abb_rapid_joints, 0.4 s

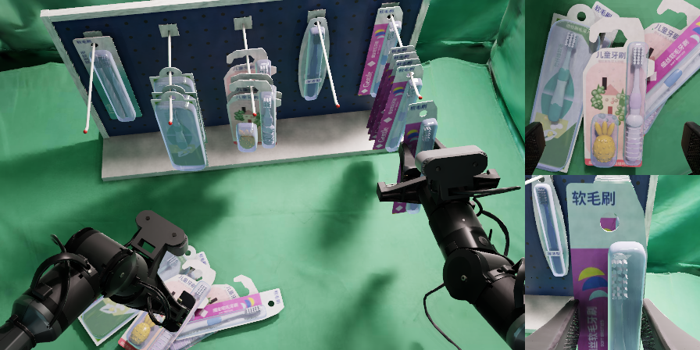R joints 18 77 -42 33 -19 -32, 399 -210 251, 96 12 -27, 13 -99 1, 40. L joints -31 78 -53 4 59 2, 229 181 132, 18 -11 -98, -55 -84 0, 99. Camera -8 4 908, 49 2 -87, 0 -100 -2
T_ROB_R: MoveAbsJ [17.9,77.0,-41.6,33.2,-18.8,-32.4], vmax, fine, tool0;
T_ROB_R: g_MoveTo 39.8;
T_ROB_L: MoveAbsJ [-31.4,78.4,-52.9,4.3,58.7,2.4], vmax, fine, tool0;
T_ROB_L: g_MoveTo 98.5;

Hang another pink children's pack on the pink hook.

T_ROB_R: MoveAbsJ [17.6,77.4,-42.1,32.6,-20.7,-31.4], vmax, fine, tool0;
T_ROB_R: g_MoveTo 28.7;
T_ROB_L: g_MoveTo 98.6;
